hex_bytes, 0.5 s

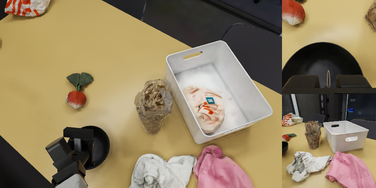R -206 799 154, 9 76 64, 99 -3 -11, 4. Camera 863, -1 89 45, 100 1 0

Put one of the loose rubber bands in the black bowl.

7777F988D81A7F97E9FFF
